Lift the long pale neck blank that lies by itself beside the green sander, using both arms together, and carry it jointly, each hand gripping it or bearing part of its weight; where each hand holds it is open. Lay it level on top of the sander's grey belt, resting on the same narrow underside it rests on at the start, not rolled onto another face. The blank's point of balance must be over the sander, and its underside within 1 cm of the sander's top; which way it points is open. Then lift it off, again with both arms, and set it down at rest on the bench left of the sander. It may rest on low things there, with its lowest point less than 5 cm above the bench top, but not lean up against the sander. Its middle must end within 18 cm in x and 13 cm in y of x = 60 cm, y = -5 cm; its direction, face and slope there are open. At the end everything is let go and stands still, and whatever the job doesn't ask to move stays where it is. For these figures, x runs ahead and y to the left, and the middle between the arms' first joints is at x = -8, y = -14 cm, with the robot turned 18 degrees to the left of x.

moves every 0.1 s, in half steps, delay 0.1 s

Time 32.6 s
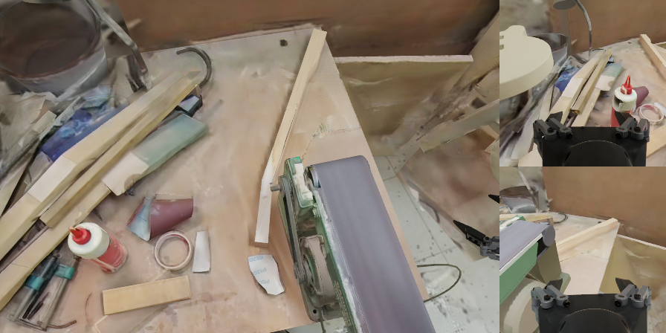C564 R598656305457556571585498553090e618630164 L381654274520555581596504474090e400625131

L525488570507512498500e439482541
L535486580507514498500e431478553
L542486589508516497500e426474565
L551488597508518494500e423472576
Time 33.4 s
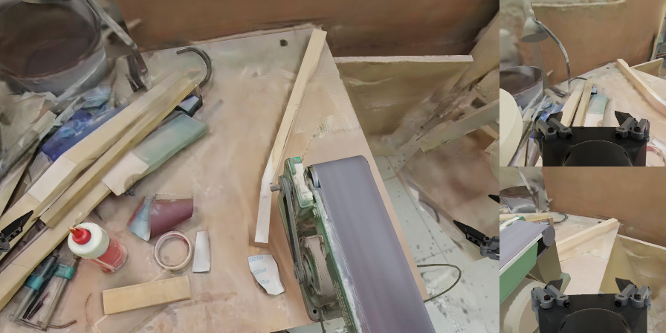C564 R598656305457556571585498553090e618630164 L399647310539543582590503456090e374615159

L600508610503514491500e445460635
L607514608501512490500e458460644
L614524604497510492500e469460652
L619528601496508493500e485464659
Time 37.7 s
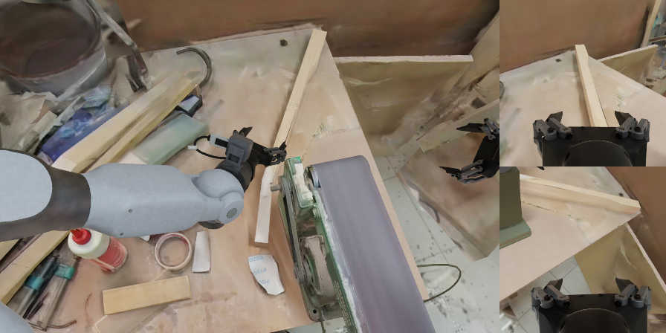C564 R607677348473580553537458583090e639610220 L512695366537554575590500456090e425591284

R468550610497460456500e471468654
R458548609499456455500e455470653
R451544608499454455500e441474648
R441542604499454455500e427480642
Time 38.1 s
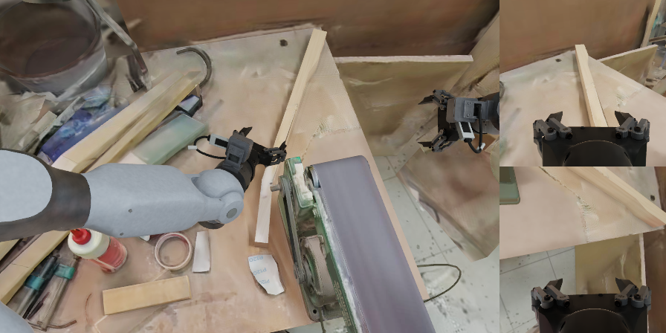C564 R597687373487588545488453588090e630603255 L512695366537554575590500456090e425591284

R429542598499454455500e415486634
R419538592500454456500e405492622
R412534585500456459500e397496609
R408528578502456460500e393500597
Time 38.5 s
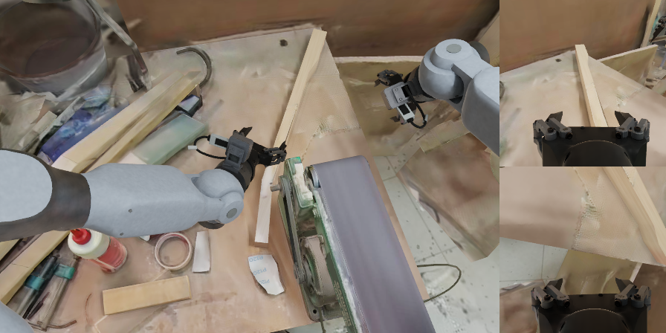C564 R582694391499590543450462578090e614600278 L512695366537554575590500456090e425591284

R403524571502458460500e389506585
R400520563502460463500e388508573
R398516553500462467500e391510560
R405510545502466469500e398512547
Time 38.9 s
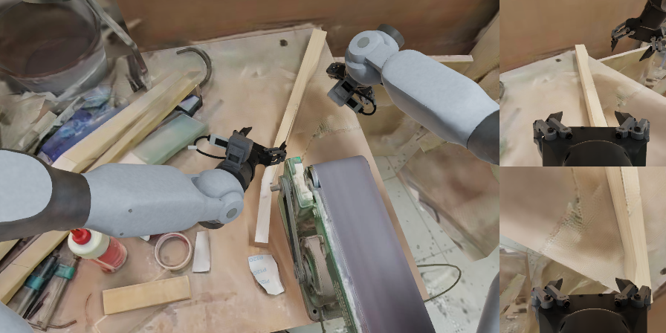C564 R561698405510588546420479557090e592601295 L512695366537554575590500456090e425591284

R411506540503472473500e408512537
R417504529504474476500e417510527
R431502523502478480500e430508519
R444502516502484486500e444508513
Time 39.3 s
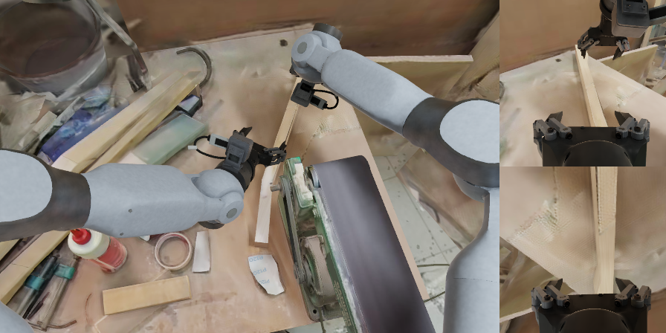C564 R542699412516585550408495538090e574603302 L512695366537554575590500456090e425591284

R459500511502488489500e462506508
R478500506501492493500e477506504
R493502502e490502502
hold
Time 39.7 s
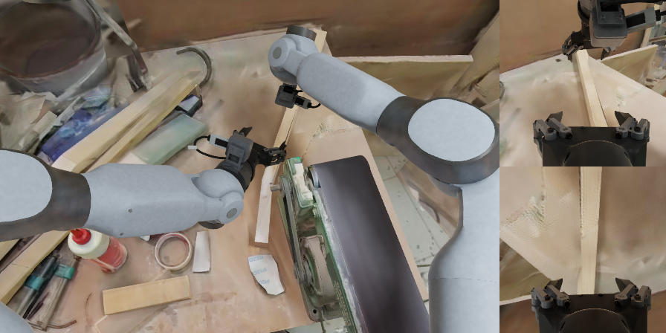C564 R535699414517583553405500531090e567604304 L512695366537554575590500456090e425591284

hold
hold
hold
R499506504500500500472 L513500501500502500481
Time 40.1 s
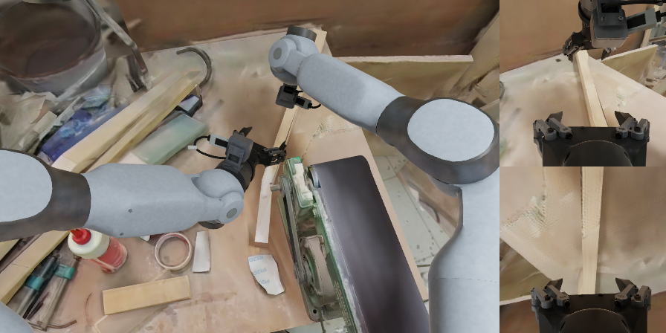C564 R535699414518583553405501531090e567604304 L512695366537554575590500456090e425591284

R500514508500500500472 L524502501500506500481
R502522507500500500480 L534504499500508500486e493528502
R506522505499500499495 L530502501500506500500e486536500
R504520504 L526506502499504499500
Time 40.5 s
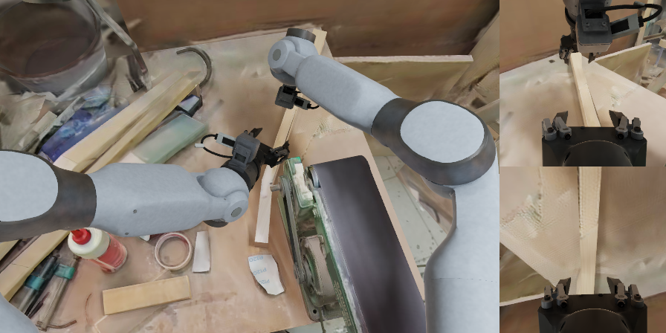C564 R535702415517583553405500531063e565606304 L517696366540555574588500452072e426594284

R503518506 L524508506501504499500
R504520504 L520516505e494538503
R504522504 L513524504e489548500
R503522503 L503528506
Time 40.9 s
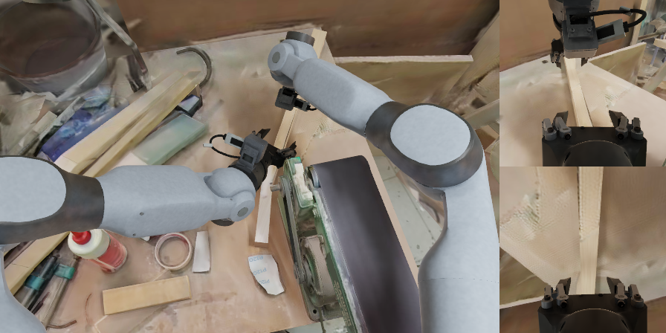C564 R535705416517583553405500531063e563609304 L521699367542554573587501450072e426600285

R503524503 L500526508
R503522503 L503526506
R503522503 L503526503e490540496
R501520501 L501528501e487544496
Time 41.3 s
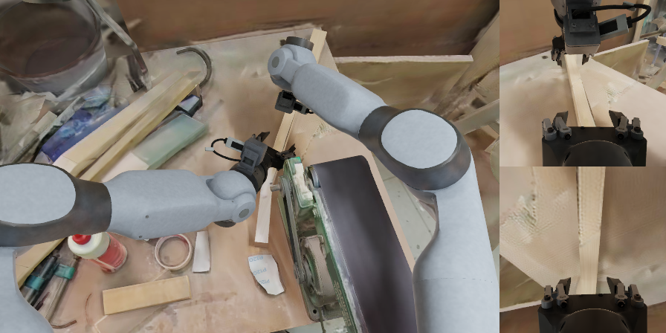C564 R535709417518583553405500531063e561612304 L521705368542554573587501450072e425607285

R503522500 L499528504
R504522501 L499526504
R504522501 L502526504
R501516501 L501520501
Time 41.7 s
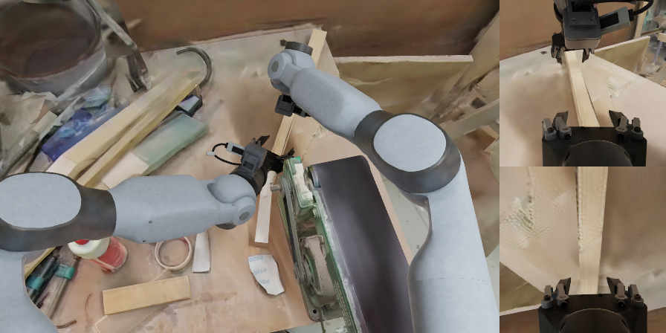C564 R535713418518583553405500531063e559615304 L521710369541554573587500451072e425613285

R501512499500500500485 L500514500499502501486
R500510500500500500485 L503510500500502500486e494518497
R501510499500500500490 L501510501500502500490e494520497
R503508500 L499510501
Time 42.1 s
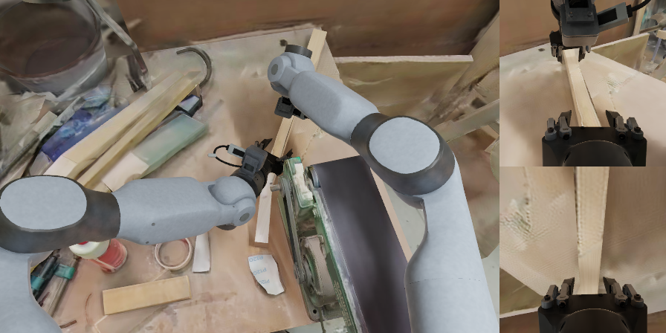C564 R535715418517583553405500531049e559616304 L521713368542554573587500450059e425615285

R503504500500500500460 L499500504500500500460
R503504500499500499460 L499498501500500500460
R501502499499500499463 L500498500500500500460
R501502499501500499472 L500498500500500500463
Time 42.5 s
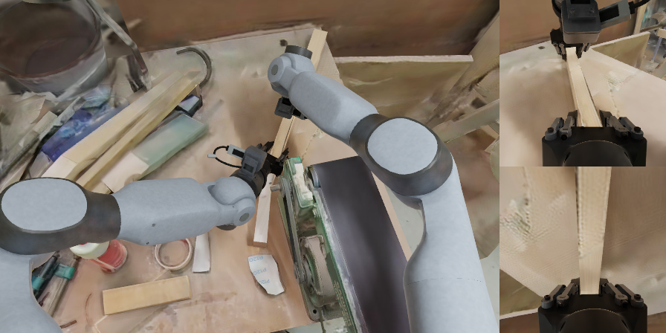C564 R536716418518583553405501531028e558616304 L521714369542555573587500450039e425617285

R501502499500500500472 L500498500500500500463
R500502500499500499472 L500498500500500500463
R506496497499504499490 L496490502500506500490
R510488495500510500490 L492482503500512500490
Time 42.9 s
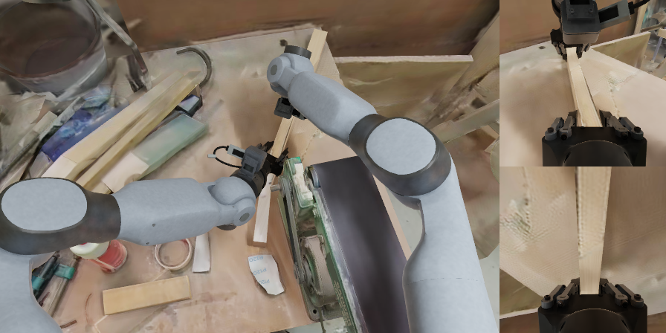C564 R536716418519583552405501532028e558616304 L521714369542555572587500450039e425616284

R511478494501514501490 L487474505503514500490
R511470497501514501490 L487466507503516500490
R508466497500514500490 L487462507501516499490
R506470500503510500490 L490468507503512500490
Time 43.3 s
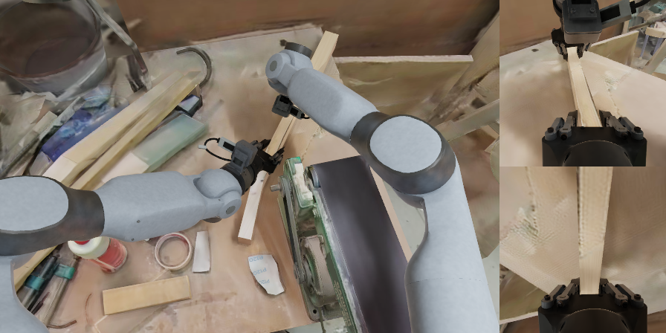C564 R539713415524584550409501541029e559615304 L518711368549555567581499441038e420613283

R501470499503508500490 L490470505503510500490
R504470493500510500490 L493468499501512499490
R503466494501512501490 L490462502503514500490
R503466494503510500490 L490464502503512500490
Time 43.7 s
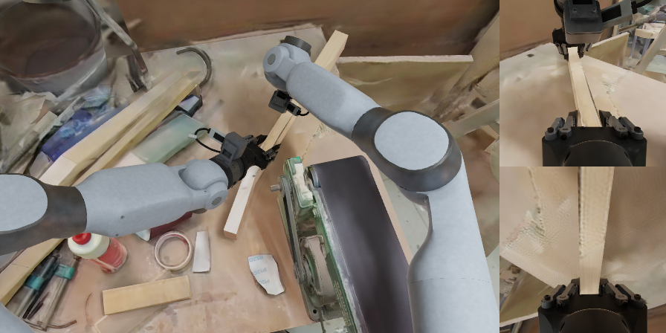C564 R540708413528583547413501549029e559613304 L516706369554555563576499435037e416608282

R501468493503508500490 L494466497501510499490e474488489
R500468492501508501490 L493466496501510499490e473488488
R500466492501506501490 L496464496501510499490
R500464492503506500490 L494464495501508499490
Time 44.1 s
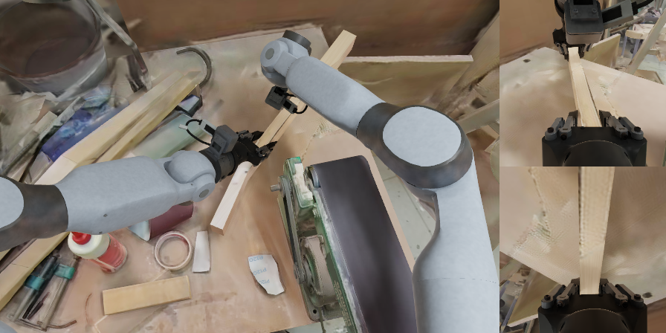C564 R541704411531583546416501555029e561609304 L513702368558555560572500430037e412605280

R497466492501506499490 L494464492501508499490
R494468489 L494466489501508499490
R496474496501502501490 L498474493
R497484503 L504482496
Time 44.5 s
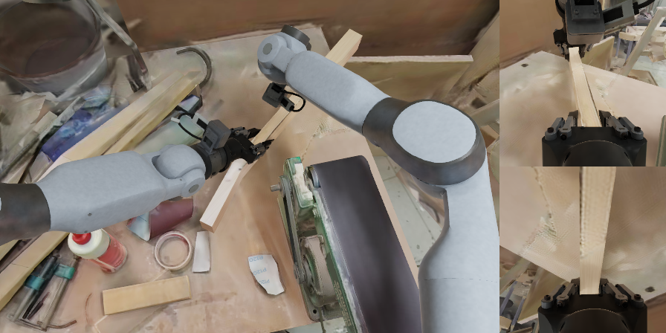C564 R541699408533583544419502558029e563606304 L511697366561555557569499427036e408602278

R499492504 L506490497
R499492504 L508490497
R499492504 L508490497
R497490506 L507490498
R497490506 L507490498
R497492506 L507490498
R497492506 L507490498
R497492506 L507492498
R497492506 L507492498
R499492504 L507492498
R499494504 L507494498
R499496504 L508494497
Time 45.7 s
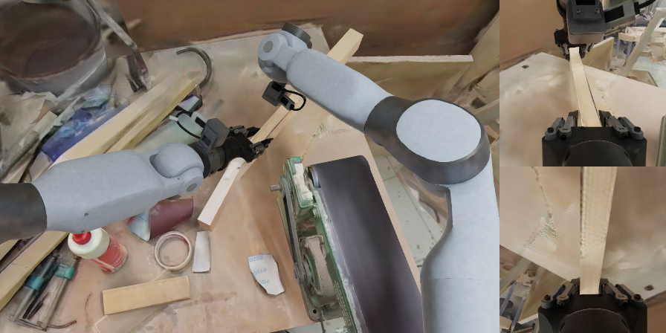C564 R541698408533583544419501558029e563605304 L511696366561555557569500427036e407601278

R500496503 L507496496
R500496503 L507496496
L507496496
L507496496
L508496497
L508496497
L507498496
L507498496
R498490496 L504488490
R498482487501502499490 L501480484500504500490
R495476485 L498474482
R495478482500504500490 L498476479500504500490
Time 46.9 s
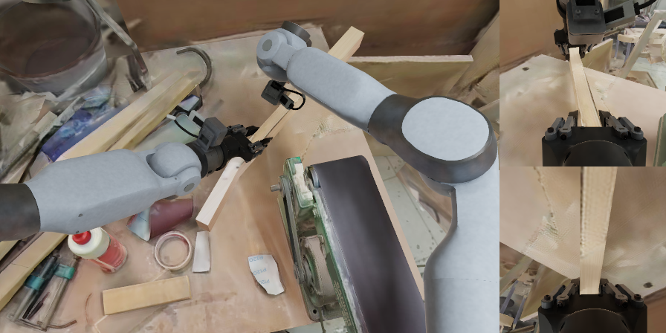C564 R540694406534583545419501559029e565603304 L510692365562554557568500426036e406599276

R495480482 L498476479
R495480482 L499478480500504500490
R497480483 L499478480
R495480482500502500490 L499478480500506500490
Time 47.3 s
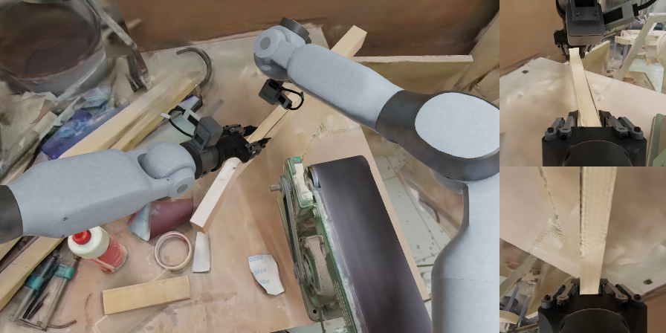C564 R540689402534583544420501560029e567599303 L509687362563554556567500426036e403595274

R497478480500504500490 L499478480
R498478482 L499476480
R495478482e503466494 L501476479500504500490
R497480483499502501490e498464496 L501478482
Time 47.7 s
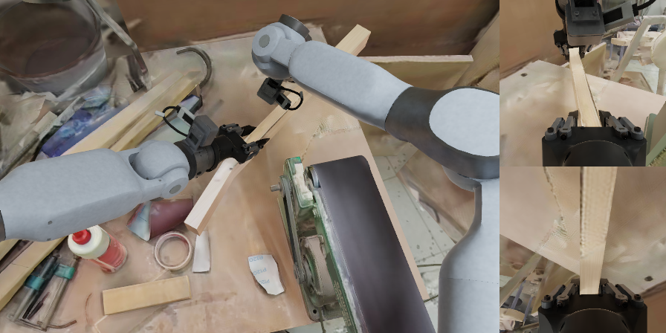C564 R540685399535583543421501562029e569596302 L508683359564554555565500424036e400592272

R498478484500502500490 L501478482499504499490
R499478483500504500490 L501478482497506500490
R499478483 L502476480
R498476484500502500490 L501476482500504500490
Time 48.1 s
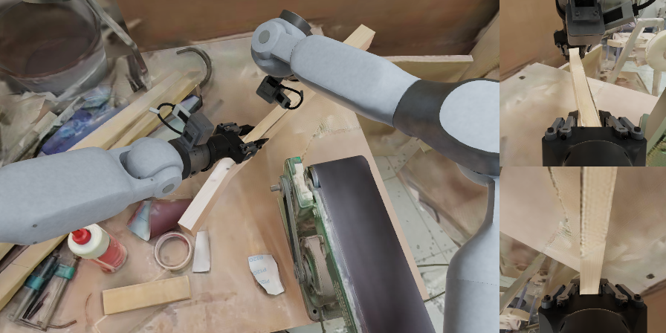C564 R540680395536583542423501564029e570590301 L507678356565555553563500422036e398589269

R499476483500504500490e497462492 L502476480
R499478483e494460492 L504478481500504500490
R501476487 L504476484499506499490
R501478484500502500490 L502476483
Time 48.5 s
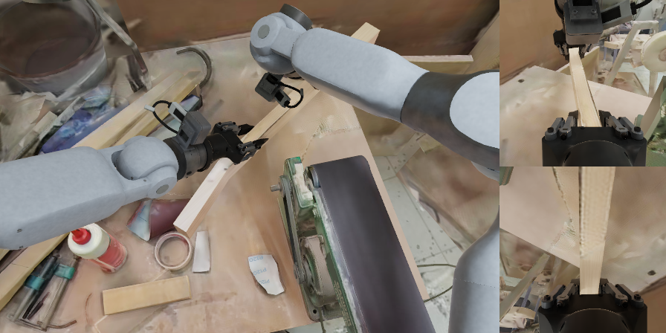C564 R540676393537583541424501565029e570584300 L507674354566554552562500421037e396586267

R501478482500504500490 L502476483500504500490
R502476483e494462489 L502476483500504500490
R502476483501504501490e493458487 L502474483500504500490
R501476487 L502476486499504499490
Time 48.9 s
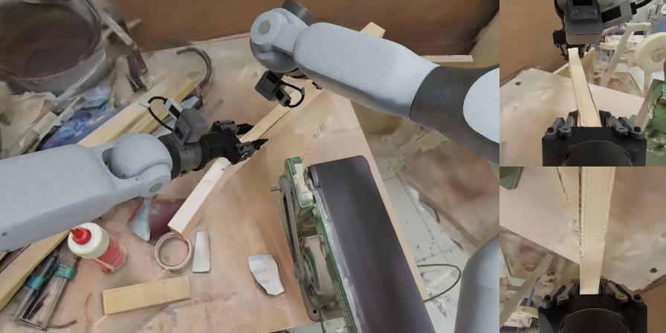C564 R540671389538583540426501567029e571579298 L506669351567554550560500420037e394583265

R501478484500504500490 L502478486499504499490
R502480483 L502478483499506499490
R502476483500504500490e491464486 L501474484
R501476484e487460485 L502474486500504500490
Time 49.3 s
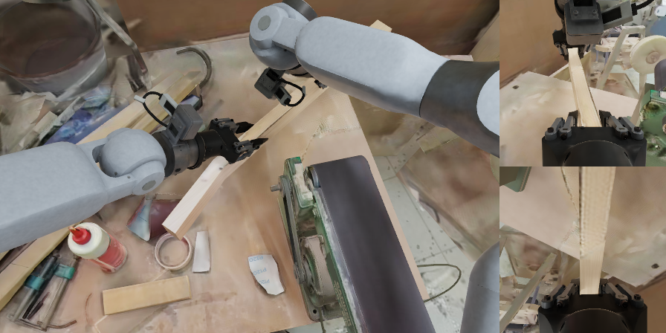C564 R541667386539583540428501569029e571574296 L506665349569554548557500418037e392581262

R505472486501504499490 L505474486500504500490
R502478486 L502476486
R502480483500504500490 L504478484499504499490
R505480483e490466485 L504476484499506499490
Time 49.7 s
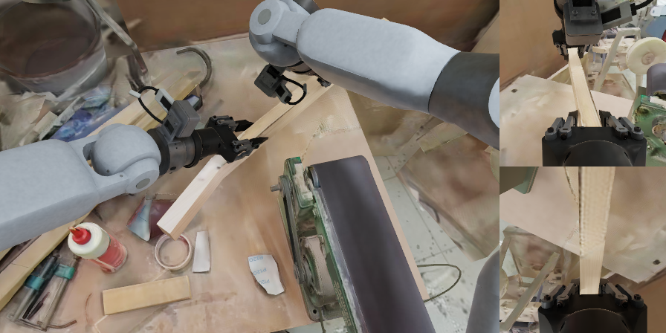C564 R542661382540583539429501571029e570567293 L506659346570554546555500417037e391578260

R505478483499504501490e485462481 L504476484
R505474486500504500490 L504474484500504500490
R505476483500504500490 L504476484500506500490
R505480483500504500490 L504478484
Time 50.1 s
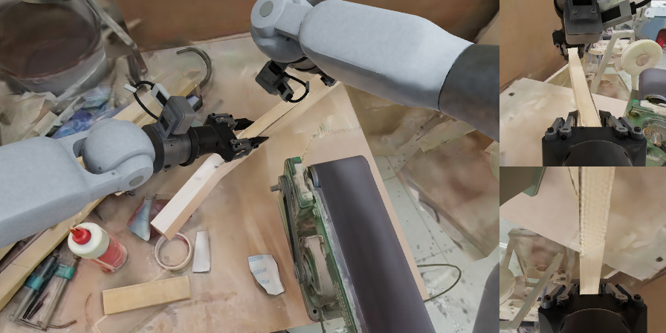C564 R543657379541583538431501573029e569562290 L506655344571554545553501415037e390576258

R504480484500504500490e488470483 L504480484499504499490
R505482483e485466481 L505480483
R507478484501504499490 L505478483499504499490
R507480481 L505478483
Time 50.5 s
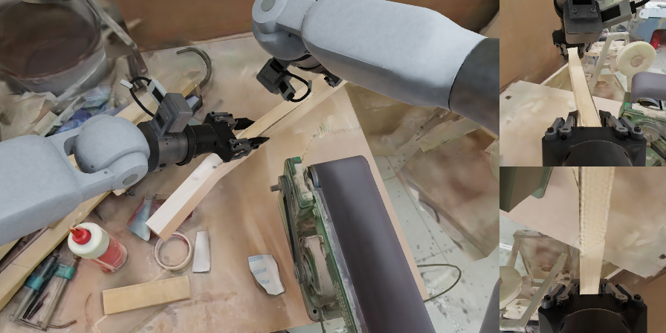C564 R544653376542583536433501574029e568557287 L506651342572554543551500414037e389575255

R505486483500504500490 L505482483499504499490
R505488486e490478485 L505486486
R504492487e485476483 L504488487499504501490e503488494
R505488489501502499490 L507488487e503486494
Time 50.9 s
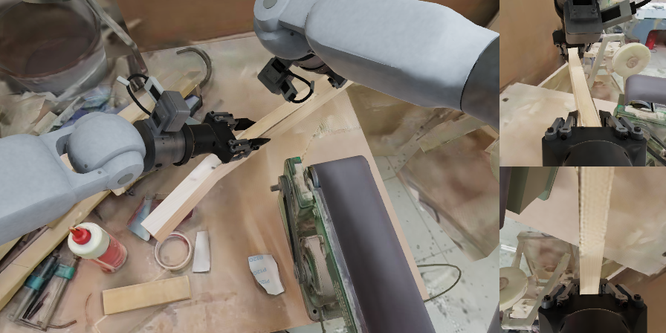C564 R545650372542583535435501576029e568554284 L506648339573554541549500413037e388573254

R503494494 L505494491
L504500493
L504502496
L504502496
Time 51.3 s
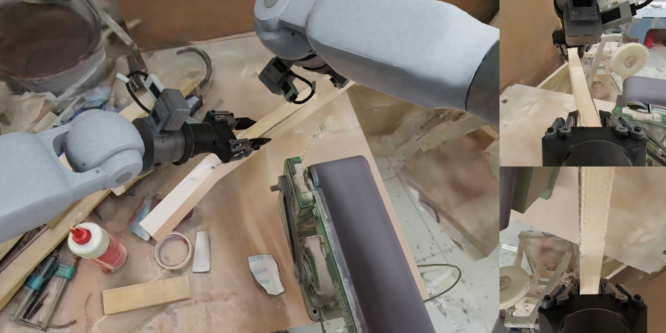C564 R546649371543583536435501576029e567551283 L507647338573555540548501412037e388572253

L504502496
L504502496
L504502496
L503502497
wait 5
R503494491500502500490 L503494491499502499490
R505486483 L505486486499504499490
R508482477500504500490 L505482480501504499490
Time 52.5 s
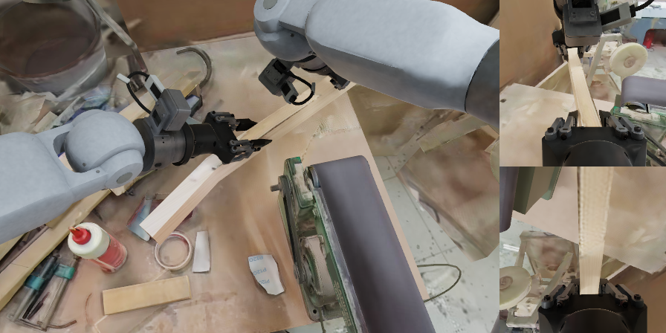C564 R547648370544583534437501577029e567550282 L507646337574555539547500412037e388571252

R508482477e498474476 L505482480501504499490
R509484476501504501490e495472473 L506482479500504500490
R509482478 L507480481500504500490
R508484477500502500490 L507484481500504500490
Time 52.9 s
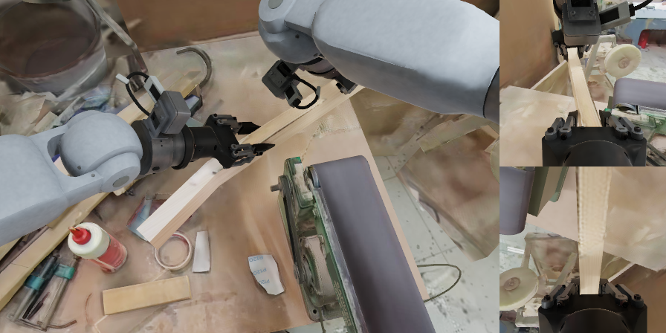C564 R548645365545583534439501579028e568546278 L508643333575555537545500411037e387570251

R509488476 L506488479501504499490
R511488474500504500490e498478476 L506488479501504499490
R511488474e495474473 L506486479500504500490
R511486474500502500490 L508484480500504500490
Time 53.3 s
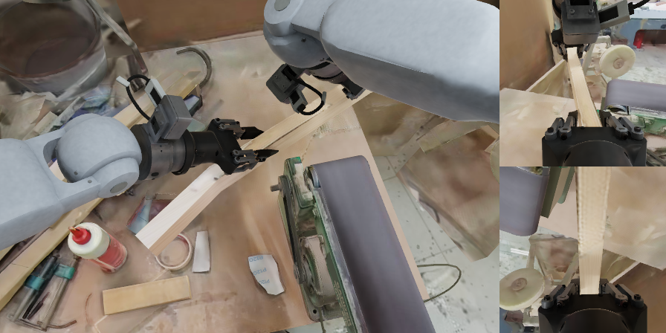C564 R550644360545583532441501581028e569543274 L510641329576555536543500410038e386569249

R511490477500502500490 L507488481
R511494474 L508490480501504499490
R512494473500504500490e499482477 L508492477
R512494473e496480475 L509492478501504499490
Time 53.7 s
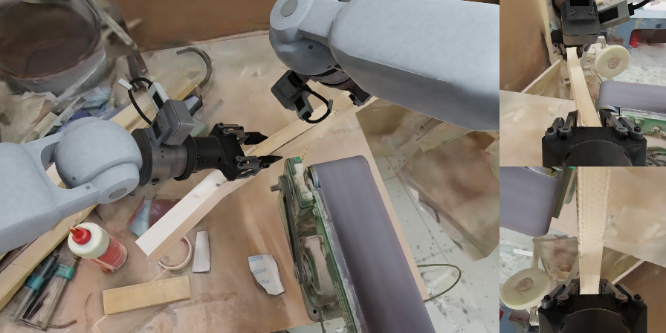C564 R552642355546583531442501582028e570540270 L511640325577555534540500408038e386569248

R512494476 L508492480
R513496474500502500490 L509492478500504500490
R511496477 L508492480
R512498476500502500490 L509494481
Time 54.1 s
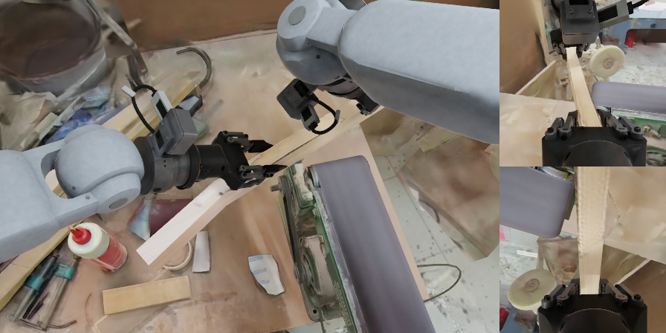C564 R555641350547583530444501583028e570537266 L513639320577555532538500407038e386568247

R513498474e498484476 L509496478501502499490
R513500471500502500490e495482473 L509496478501504499490
R513498474501502499490 L509496478
R513500474500502500490 L509496478
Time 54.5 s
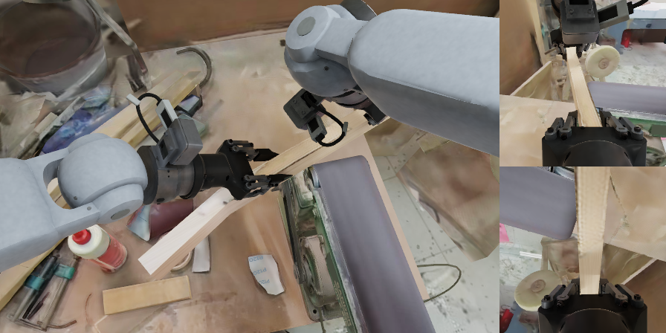C564 R557641345547583529446501584028e571535262 L515639316578555530536500407038e385568246

R512500476 L509496481500502500490
R512502476501504501490 L509498481
R513504474e496488477 L509500481501504499490
R512504473e495486476 L508502480
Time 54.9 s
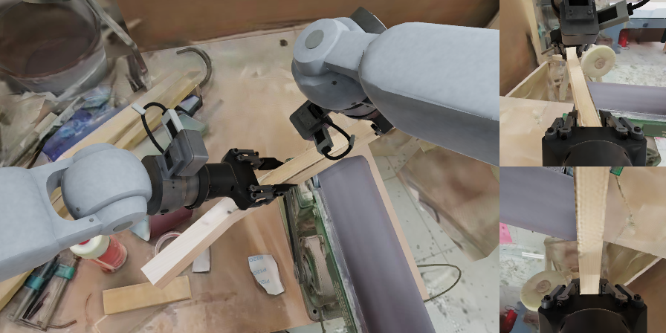C564 R560642339548583528448501585028e572533259 L517640312578555529534500406038e385567246

R512502476499502499490 L509500481
R509504478 L508500483500502500490
R509504478 L507500484
R509502481 L507498487
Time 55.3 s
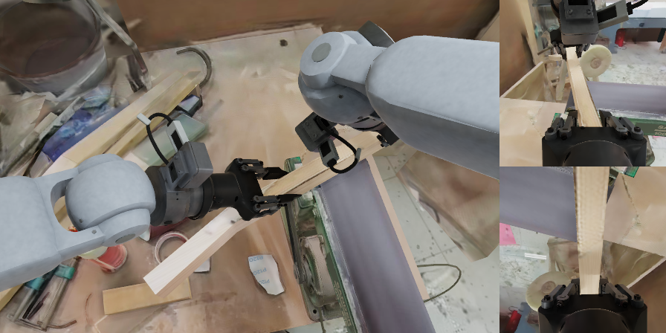C564 R562642335549583527449501586028e572531255 L519640308579555527533500406038e385568246

R507504484500500500490 L505500489
R507504487e494492486 L505502491501502499490
R507506487e491492486 L505502491
R507504487500502500490 L504502493
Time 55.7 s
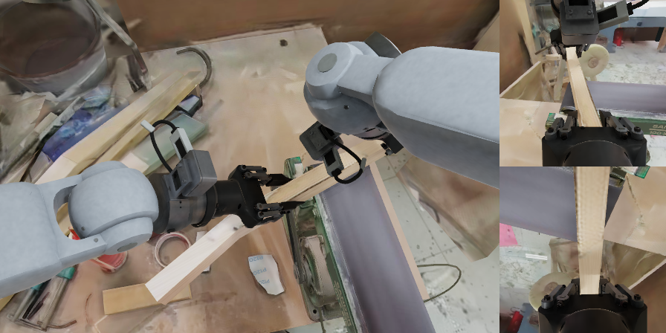C564 R563643332549583527450501586028e573531253 L520641306579555527532500405038e385567246

R504504493 L501500496
R503504494 L503502497
R503506494 L503502497
R505506491 L503504494
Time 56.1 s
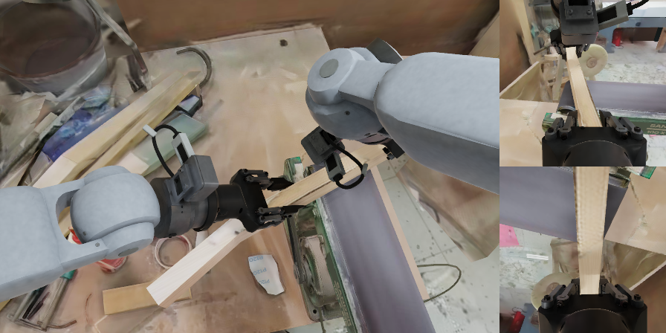C564 R564644331549583527450501587028e572530252 L520642304579555526532500405038e385568246

R505506491 L504504496
R505506491 L504504496
R504506493 L503502497501502499490
R503506494 L501504499
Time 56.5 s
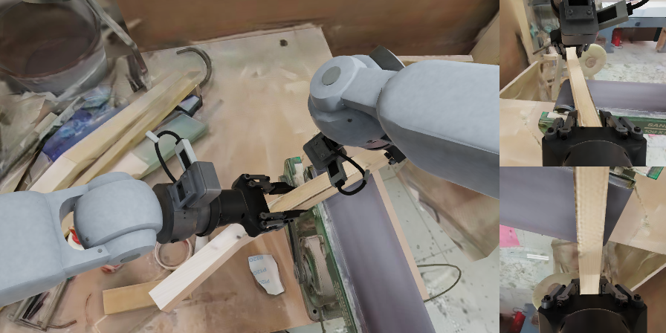C564 R565645329549583527451501587028e573530252 L521643303580555526531500405038e385568247

R503510494e494498497 L501506499
R503510494e493498499 L501506499
R503508494 L503506497
R501508496 L501506499
